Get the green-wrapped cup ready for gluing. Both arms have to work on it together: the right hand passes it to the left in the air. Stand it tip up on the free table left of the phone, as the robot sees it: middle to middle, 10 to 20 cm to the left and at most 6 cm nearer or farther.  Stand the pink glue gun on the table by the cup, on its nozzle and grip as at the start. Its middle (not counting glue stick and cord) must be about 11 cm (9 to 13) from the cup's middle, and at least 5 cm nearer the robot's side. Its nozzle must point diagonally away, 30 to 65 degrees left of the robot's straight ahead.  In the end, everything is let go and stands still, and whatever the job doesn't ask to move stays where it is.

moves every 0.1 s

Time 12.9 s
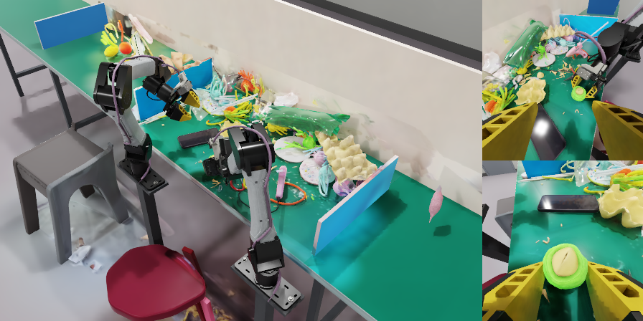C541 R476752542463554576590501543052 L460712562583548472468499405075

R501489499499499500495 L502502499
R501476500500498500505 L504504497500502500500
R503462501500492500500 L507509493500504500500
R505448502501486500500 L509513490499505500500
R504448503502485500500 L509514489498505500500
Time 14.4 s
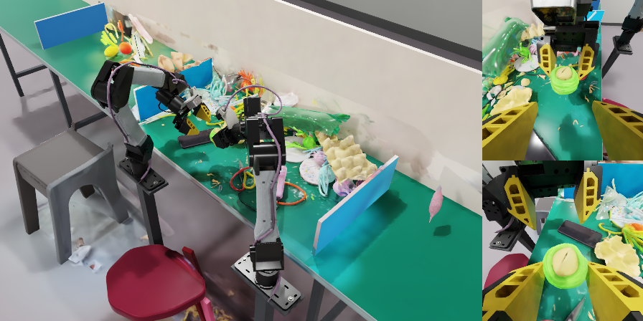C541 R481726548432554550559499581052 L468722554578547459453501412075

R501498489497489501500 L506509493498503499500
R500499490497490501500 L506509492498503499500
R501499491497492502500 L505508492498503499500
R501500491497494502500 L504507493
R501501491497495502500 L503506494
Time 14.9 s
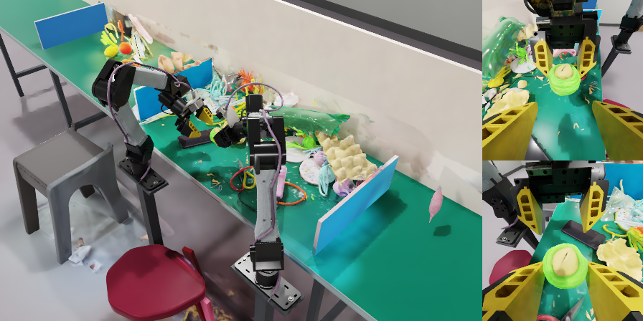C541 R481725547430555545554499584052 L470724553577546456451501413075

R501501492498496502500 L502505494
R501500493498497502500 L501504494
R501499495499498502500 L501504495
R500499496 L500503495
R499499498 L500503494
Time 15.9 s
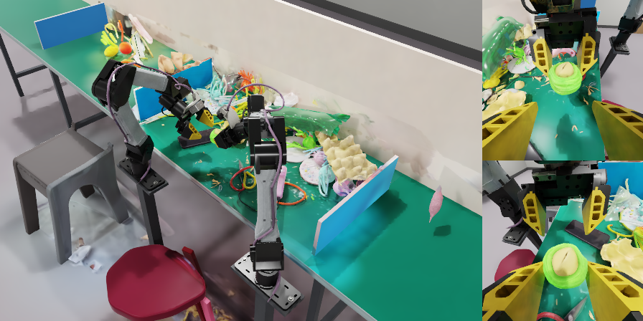C541 R481725545427554542551502586052 L470725552577545455450499413075

hold
L504501497
L508501495
L513501492
L515500494
L514499497503498499500
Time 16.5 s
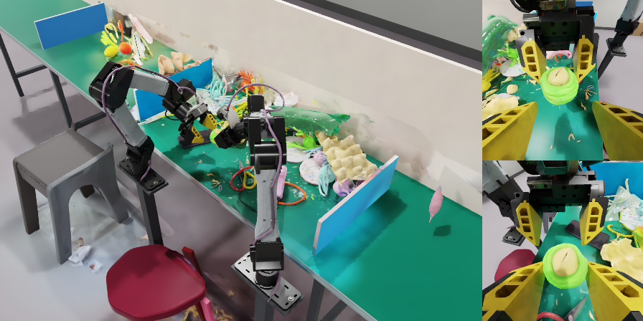C541 R481725545427554542551502586052 L473726547576544452448497415075

L511499502503498499500
L510500504503497500500
L509501504503497500500
L509502502504498501500
L508501503504498501500
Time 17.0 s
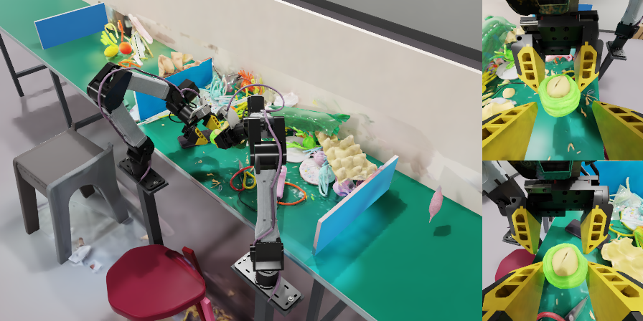C541 R481726545427554542551502586052 L476726545576543451448495415075

L508500504505498500495
L507501504505497500495
L505502504505497500490
L504501505505497500490
L503500506505498500490
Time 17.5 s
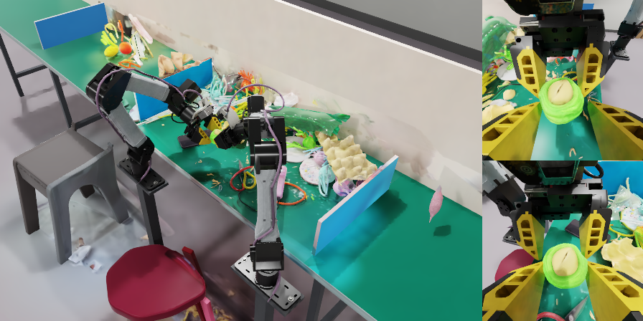C541 R481726545427554542551502586052 L478727545577543452449496414062

L502500504504499501490
L501500503504499501490
L500499502503499501490
R501498501 L500499502503499500490
R501498501 L500499502503499500490
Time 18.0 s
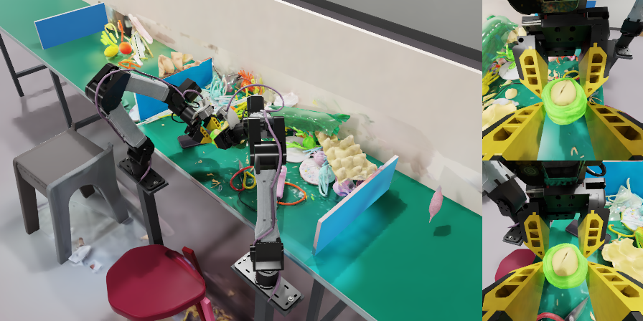C541 R480726545427554542551502586052 L479727546577544454450498414051

R502499501 L500499502502500500490
R502499500 L501500502501500500495
L501500502501500500495
L501500502501500500495
L501499502501500500505
L501499501
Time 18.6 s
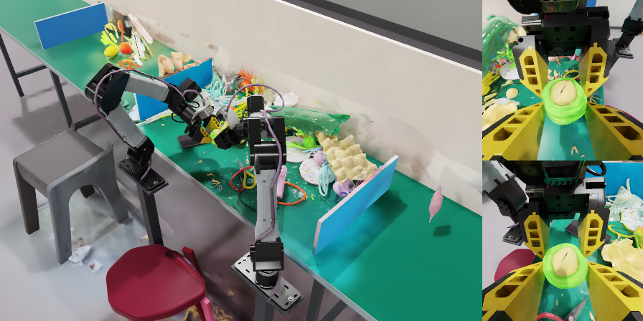C541 R480726545427554542551501586052 L478727546577545455450498413051

L501500501
L500500501
hold
R501500500499500500523
R501500500499500500523
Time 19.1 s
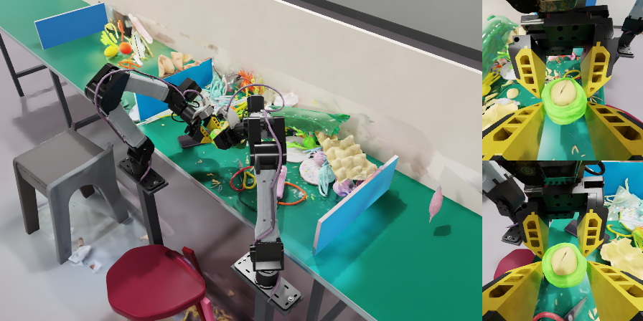C541 R481726546428554543552501586066 L479727546577545455450499414051

R500500499499499500515
R496499498
R495498498
R495497500
R502493497
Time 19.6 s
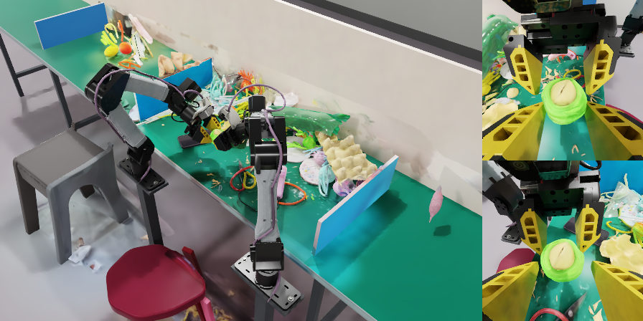C541 R482726545428555543553503585074 L478727546577546455450499413051

R509490494
R519487486501500501500 L495499504
R527482480500501501500 L489499508499499499500
R531482473499505501500 L480501517499494499500
R530486469496507501500 L474503522498490499500
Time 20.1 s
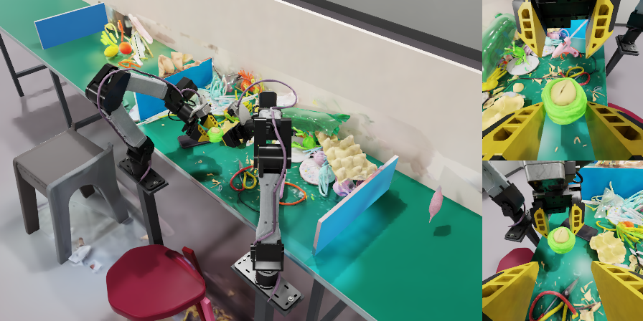C541 R492718541431555547557501582074 L475727551579546460455500411051

R527493466494510501500 L473505525498485499500
R527496468492513501500 L474506524498482499500
R529498468490517501500 L476508523498480498500
R532499470489519500500 L477509525497479498500
R533499470489521500500 L478509528497477498500
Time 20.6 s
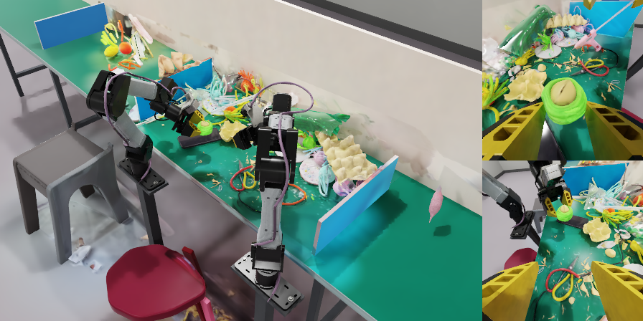C541 R503711529440557556571505571074 L465730564587546484481501402051

R533501470489521500500 L479508531497476498500
R533502469488522500500 L479508531498475498500
R533503469488522500500 L479509533498475499500
R533503469487522501500 L478511535498474500500
R534504469487522501500 L478511537499473500500
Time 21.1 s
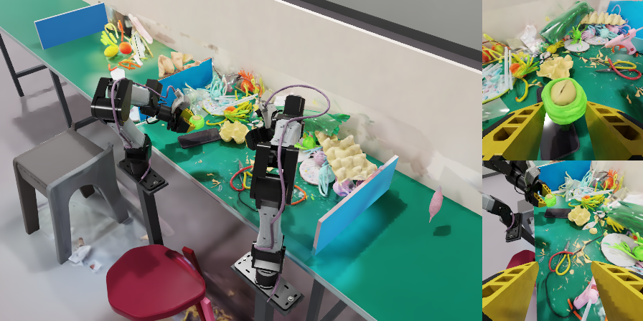C541 R516705517456562566587509549074 L456733576589545511513500401051

R534505468487522501500 L477511538499472500500
R533506467487522501500 L476510539500472500500
R532507467486522501500 L475509541500471500500
R532506467486521501500 L474508542501471500500
R533506467486521501500 L474509542501471500500
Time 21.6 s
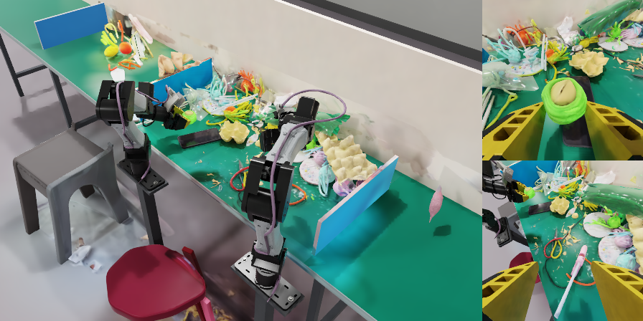C541 R529702505475568568596513523074 L448737589580546539544499410051

R534502468488522501500 L473510542500470499500
R533496469489522501500 L473515540501471499500
R533493469490521500500 L473519539502472499500
R522497479492515500500 L480513529503479500500
R520500480492513500500 L484510523505484500500
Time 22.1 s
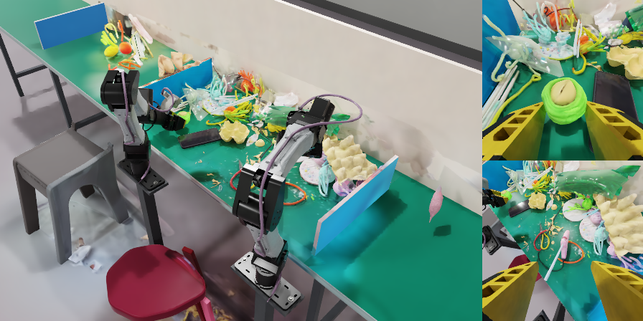C541 R540698495491574567599514498074 L441745599567549556566495425051

R519502481492513501500 L488506519507488500500
R520500481493513501500 L490512514505490500500
R516500486495510500500 L492509510504493500500
R512500489495508500500 L494503509505494500500
R511501490496507500500 L496501507506496499500
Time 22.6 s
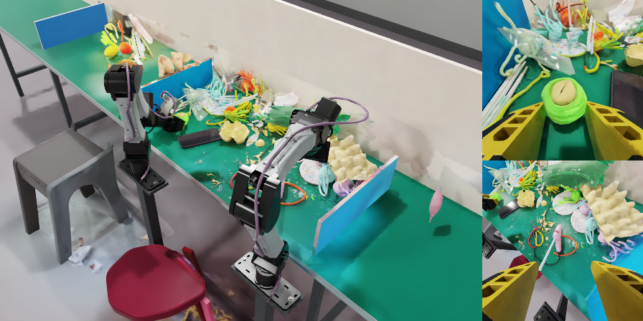C541 R545697488499578562598514485074 L439750604561547563573498431051

R513500491496507500500 L496504504504496499500
R512501492496507500500 L496506502503497499500
R511500493496506500500 L496503503503497500500
R508501495497505500500 L496501503503497500500
R509502495497505500500 L496501502503497500500
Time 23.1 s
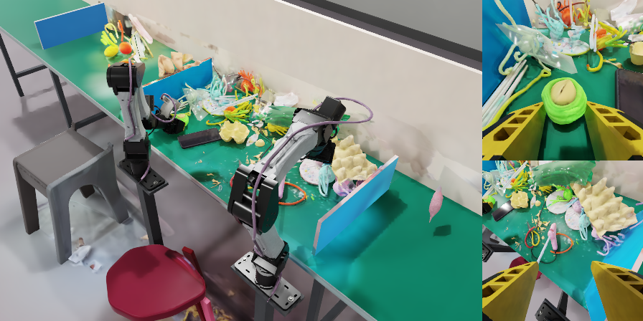C541 R548695486503580561597513478074 L439752605561546564573498431051

R509503495497505500500 L496504501502497500500
R509502495497505500500 L496506500501497500500
R508501497498504500500 L496504499501497500500
R506502499498503500500 L496501500502497500500
R505502500 L496500500502497500500
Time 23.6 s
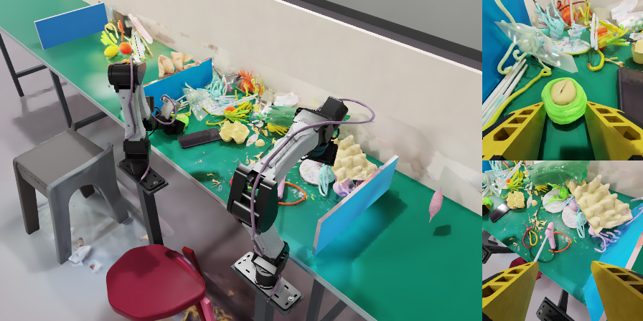C541 R550695484505580559596513475074 L439753605561546565573499432051

R504503500 L496501499501497500500
R504503501 L496502499500497500500
R504503501 L497501499
R504503501 L498500501
R503503501
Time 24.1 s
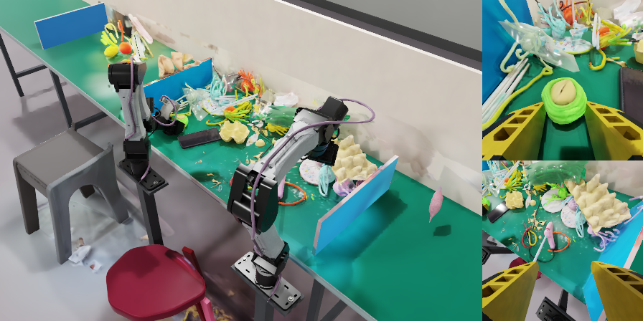C541 R550695484506581558596513473074 L438753605560545566574500433051

R502502501
R501501501
hold
hold
hold
L500501499500500500534
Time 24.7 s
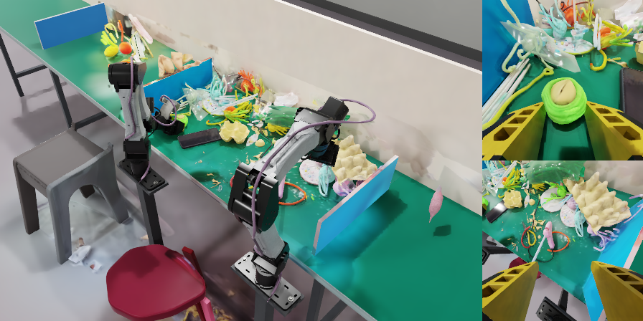C541 R551696484506582558595513473074 L438753605559545567575500434057

L500501499500500500534
L500501499500500500520
hold
hold
hold
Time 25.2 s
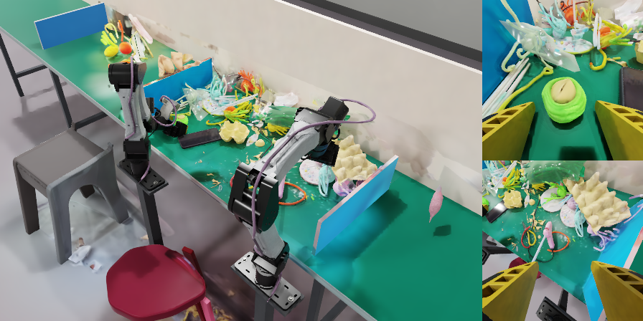C541 R551696484506582558595513473074 L438753605559545567575500434083

R505498496500502500500 L497488497
R510496492499505500500 L495477494
R516494485497509500500 L496464489499500500495
R518494480495511500500 L500462483496501500495
R516496479494511501500 L503473480491502500490
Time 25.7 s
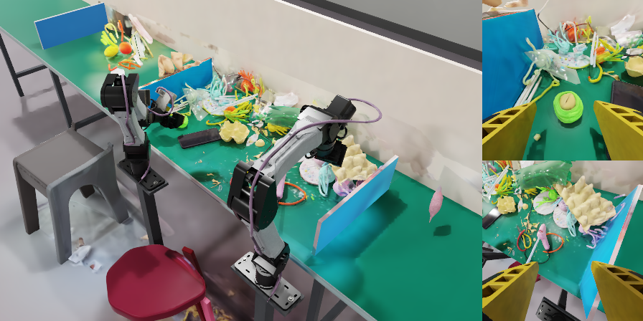C541 R556693481511581557593511465074 L436741604557540571577504436079

R519496476493513501500 L512485475486501501490
R521496472492515501500 L520494470482500502490
R525495469491518501500 L529499467481499503490
R525495467491518502500 L529499470481495504492
R524495468491518502500 L527501473481492504500
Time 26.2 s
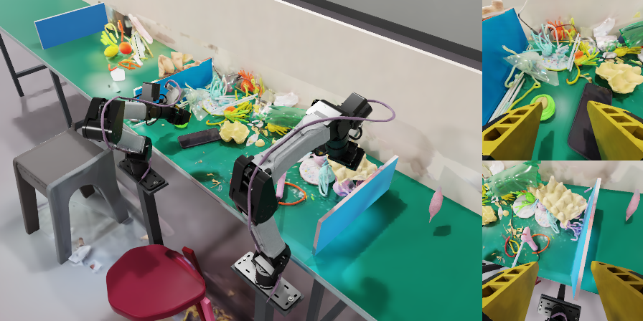C541 R568688471525585547583507444074 L448733593560550563573498432061

R524496467491518502500 L524500476482489505500
R520497470491516502500 L522497479485488505500
R517497473492515502500 L522493481487487505500
R511499479493511503500 L522491482488486505500
R507501483495508503500 L523490482488486505500
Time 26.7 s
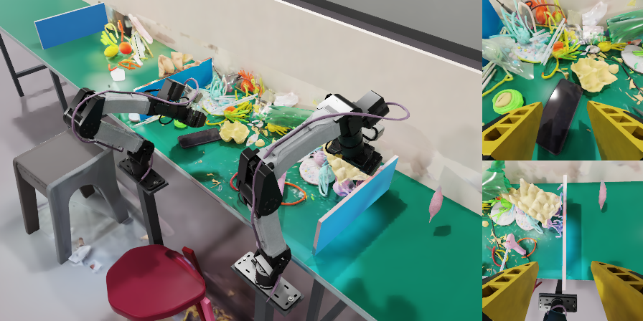C541 R577685462533588535570502429074 L462732581555564554575490435061

R502503488496505503500 L523490483489486505500
R498504492497503502500 L522491483489486505500
R497504496498501502500 L522489482490487504500
R497504497 L524488481490488504500
R497503497 L524489479490489504500
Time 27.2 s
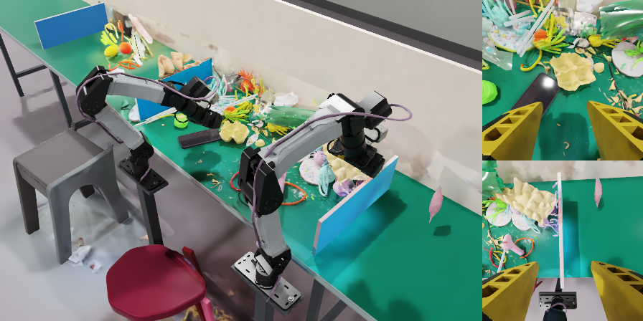C541 R577685460533589533568502427074 L476730572546575547581486443061

R497503497 L525490478490489504500
R497503497 L524492477490490504500
R498503498 L524492476490490505500
R499502499 L524493476490491505500
R499502499 L525492475490491506500
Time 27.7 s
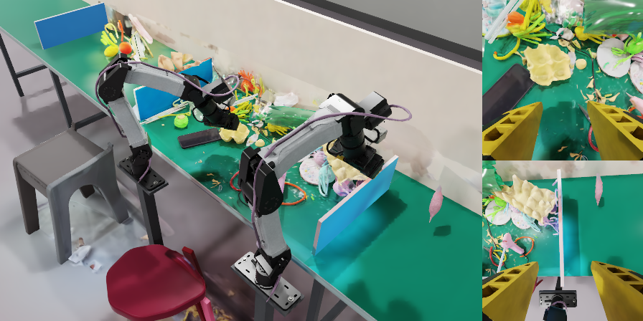C541 R577685460532589532568502427074 L490728562540583538586481452061

L524493475490491506500
L523494473489492506500
L522495472489493506500
L522496470488494507500
L522497469488494507500
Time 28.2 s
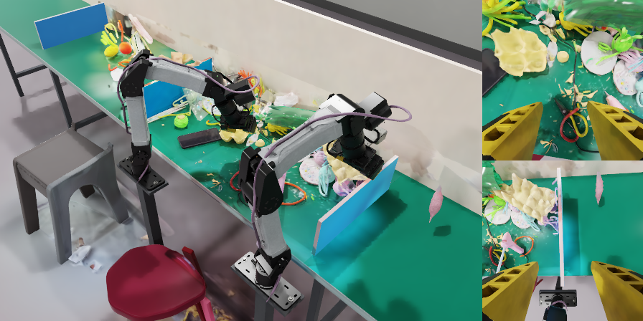C541 R577686460532589532568502427074 L504727552534589530590479461061

L522498468488494507500
L520499467488494508500
L520499467488495508500
L520500467487495508500
L519500467487495509500
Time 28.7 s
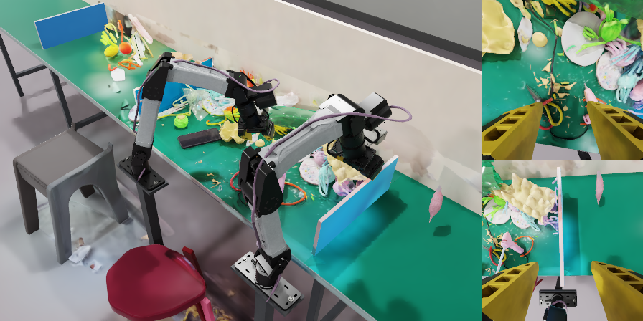C541 R577686460531590532568502427074 L518726541530594518592476470061

L518501466487495509500
L517501465488496509500
L505502473491497509500
L502502476492498509500
L501502478493498509500
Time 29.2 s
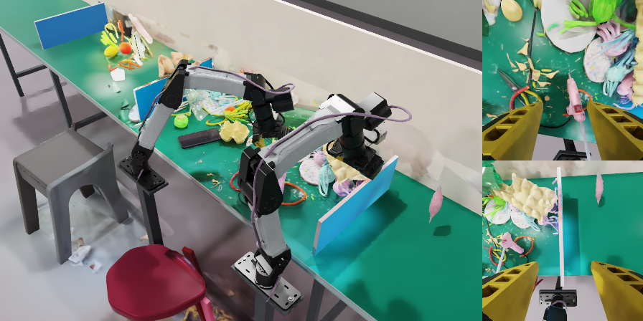C541 R577686460532589532568502427074 L529727532526596507594476477061

L505501478493498508500
L500502482495499508500
L495502484495499508500
L494501486496499508500
L496501486496499507500
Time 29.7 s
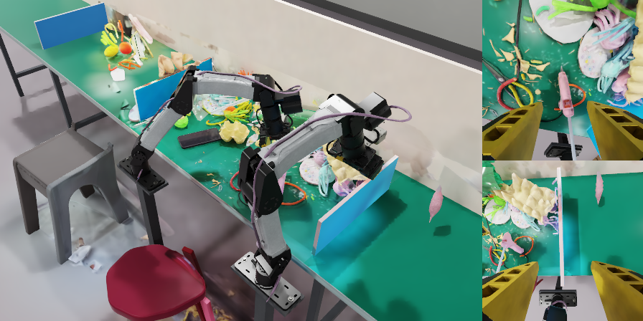C541 R577686460532589532568502427074 L534727527524597501595477481061

L497502486497500507500
L494503487497500507500
L492502489498500507500
L491502490498500507500
L493501489499500507500
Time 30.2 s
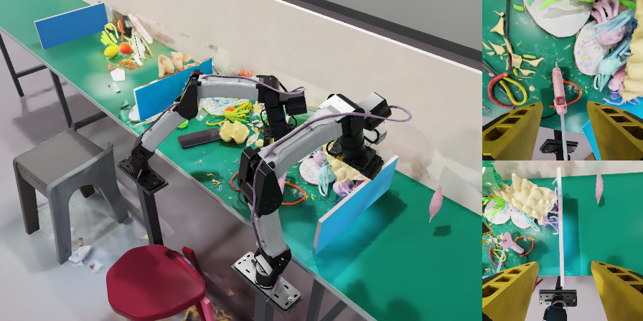C541 R577686460532589532568502427074 L537727524523597498596477483061

L494502489499501506500
L492503491499501506500
L488503493499501507500
L488502495500501506500
L489501495500501506500
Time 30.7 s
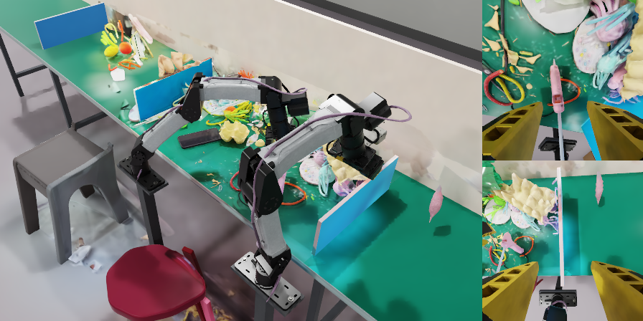C541 R577686460532589532568502427074 L537727523522597496596478484061

L489502495500501505500
L490502496500501505500
L491502496500501505500
L492501497500501504500
L496501498
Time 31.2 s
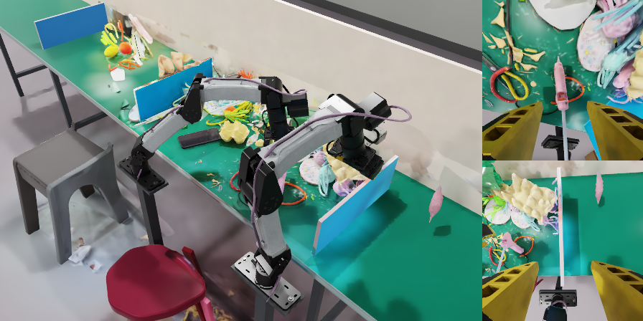C541 R577686460532589532568502427074 L535727522518598496597482483061

L497500499
L500500500
hold
hold
hold
